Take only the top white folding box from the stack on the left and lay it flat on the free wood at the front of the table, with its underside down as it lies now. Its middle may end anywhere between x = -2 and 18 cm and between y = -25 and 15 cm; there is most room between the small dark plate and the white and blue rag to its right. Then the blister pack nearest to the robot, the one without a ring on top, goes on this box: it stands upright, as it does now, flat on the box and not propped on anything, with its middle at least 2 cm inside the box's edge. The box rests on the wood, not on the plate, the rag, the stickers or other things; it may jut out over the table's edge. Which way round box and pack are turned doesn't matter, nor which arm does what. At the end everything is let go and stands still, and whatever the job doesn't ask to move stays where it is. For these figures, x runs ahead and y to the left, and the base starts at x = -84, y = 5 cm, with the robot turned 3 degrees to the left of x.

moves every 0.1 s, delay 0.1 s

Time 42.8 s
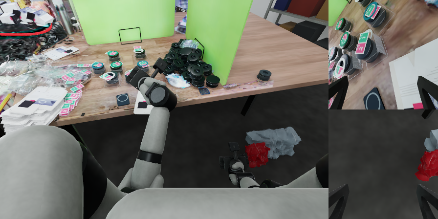C546 R594705360511565575598482501090e569604277 L481605394479552583580558484089e489605275

L487497515501492484500
L486497515501492483500
L486497515501492483500
L486499516501492484500
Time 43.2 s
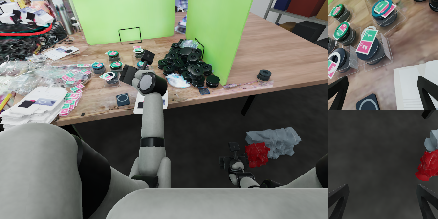C546 R594705360511565575598482501090e569604277 L475605399483557580593537494089e496600282

L487500516501492484500
L488502515501493485500e506486518
L490502513502494487500e501489515
L491502510501495490500
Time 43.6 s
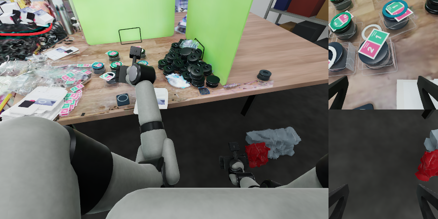C546 R594705360511565575598482501090e569604277 L471607404487559579598518502089e500595288

L492504507500496492500
L495502507501497494500
L495501506501497495500
L495503505501497495500e493499505
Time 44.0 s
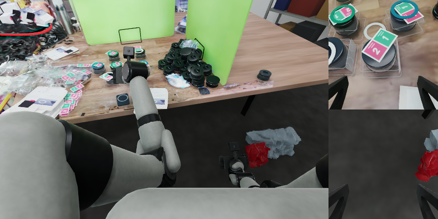C546 R594705360511565575598482501090e569604277 L467609407490561578599506508089e500591292

L495502506501497495500e491500505
L492503505500497496500
L492503502500498498500
L497501501
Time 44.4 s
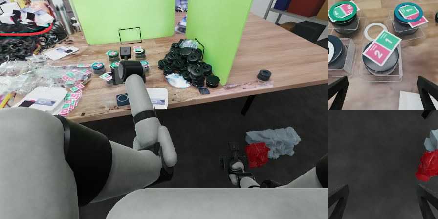C546 R594705360511565575598482501090e569604277 L466610409491562578599500511089e499590293

hold
hold
hold
hold
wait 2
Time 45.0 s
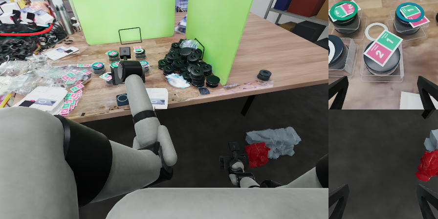C546 R594705360511565575598482501090e569604277 L466610409491561579599500511089e498589294

L499508510500502500500
L498516519500504500500
L499518521500503500500
L498514519
L499505511e489494508
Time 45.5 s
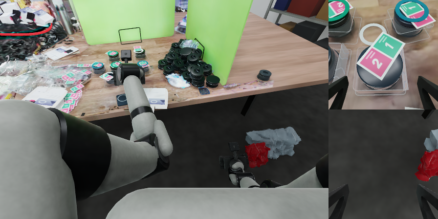C546 R594705360511565575598482501090e569604277 L466617416495561579600499507089e496586298

L499504510e488495507
L496508511
L499509512
L498504507
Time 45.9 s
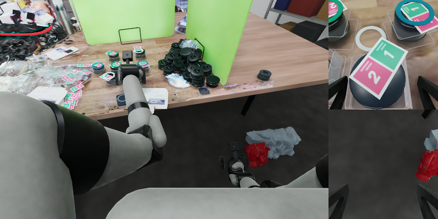C546 R594705360511565575598482501090e569604277 L466620421495561579600499507089e493583301

L497500503500500501495
L498500500500500501495
L498503499499500500490
L499503499499500500490
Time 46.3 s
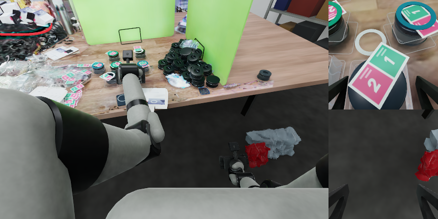C546 R594705360511565575598482501090e569604277 L465619422495561579600499507081e492581302

L499502499500499500490
L500502499500500500490
L500503499500500500490
L500501500500500500490
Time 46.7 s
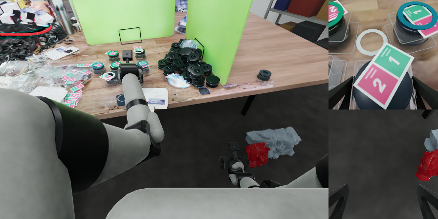C546 R594705360511565575598482501090e569604277 L465619422495561579600500507070e492581302

L500501500500500500495
L500501501500500500495
L502492498500500500495
L504484495500500500505
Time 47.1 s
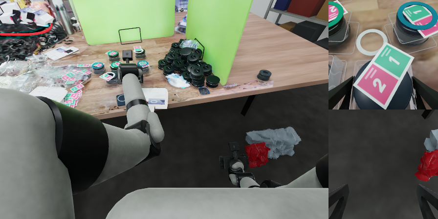C546 R594705360511565575598482501090e569604277 L464619421494561579600499508069e492581302

L503486497
L506496500
L503500501
L502499501
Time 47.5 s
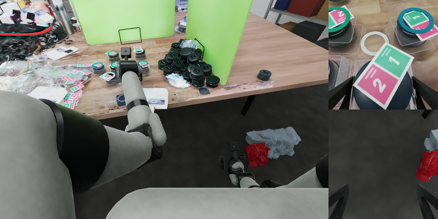C546 R594705360511565575598482501090e569604277 L464615420494561579600500508069e493582301

L502500501
L502501501
L502500501
L502501500
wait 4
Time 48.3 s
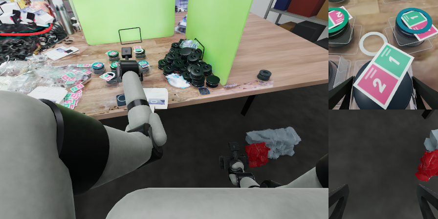C546 R594705360511565575598482501090e569604277 L465615420494561579600500508069e494584300

hold
L509500491
L519500481500499500500
L526503476
L523507474499498499500
L520506474499497499500
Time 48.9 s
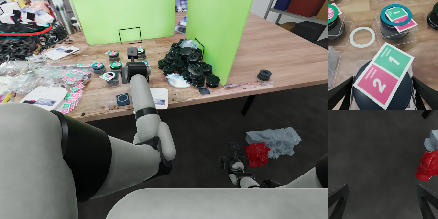C546 R594705360511565575598482501090e569604277 L473613413494560580600500508069e499589295

L520504475499497500500e504520478
L521504475e501520478
L519503476500498500500
L516506476
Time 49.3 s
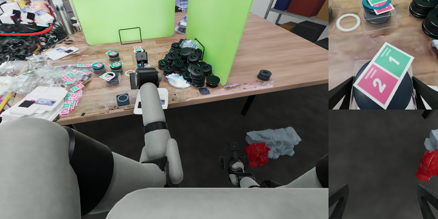C546 R594705360511565575598482501090e569604277 L484613404493560579600499510069e503595286

L517508477
L511509484e500511485
L505512490e496509490
L503513493
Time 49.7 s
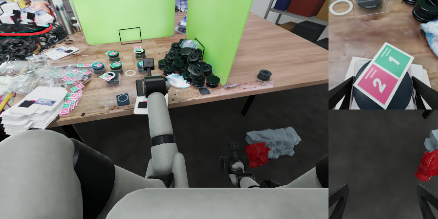C546 R594705360511565575598482501090e569604277 L490616396492561578599499511069e505599279

L503513494
L501508497501499501522
L500503499500499501521
L500503499500500500514
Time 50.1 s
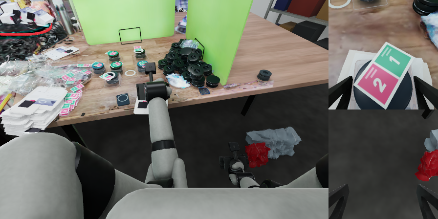C546 R594705360511565575598482501090e569604277 L491619395491561579599499512088e505601277

L499502500
L500502500
L499503499
L500502500
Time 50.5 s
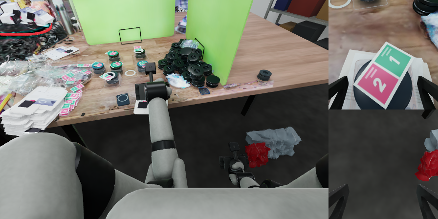C546 R594705360511565575598482501090e569604277 L491619395491561579599499512089e505601277

L500486495
L501469490
L501459489
L499459490
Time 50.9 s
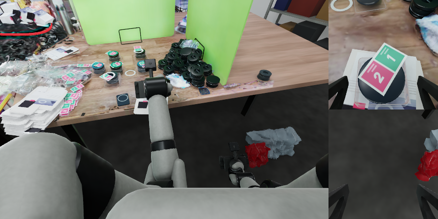C546 R594705360511565575598482501090e569604277 L492609391492562578599499512089e504601277

L499476494
L499492499
L499502500
L499504499
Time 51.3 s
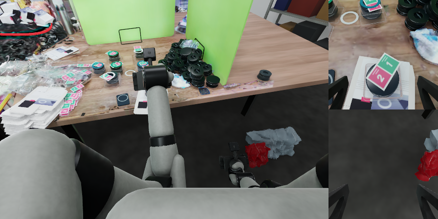C546 R594705360511565575598482501090e569604277 L492602390491560579599499512089e504600279

L499503499
L499503499
L500503499
L500502500
hold
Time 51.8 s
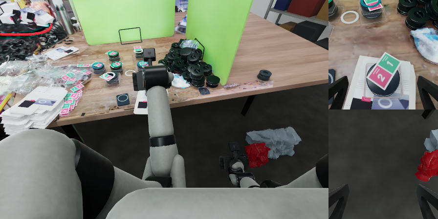C546 R594705360511565575598482501090e569604277 L492602390491561579599499512089e504600279

hold
hold
hold
hold
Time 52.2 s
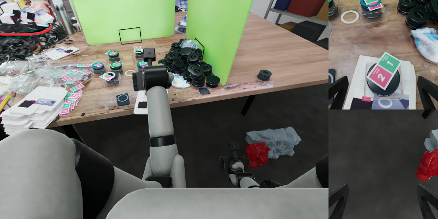C546 R594705360511565575598482501090e569604277 L492602390491561579599499512089e504600279

hold
hold
hold
hold
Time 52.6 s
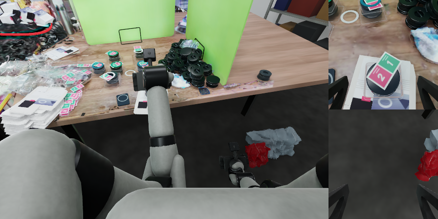C546 R594705360511565575598482501090e569604277 L492602390491561579599499512089e504600279

hold
hold
hold
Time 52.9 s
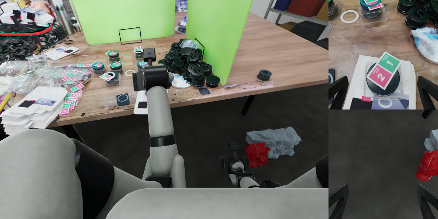C546 R594705360511565575598482501090e569604277 L492602390491561579599499512089e504600279

hold
hold
hold
hold
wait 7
done
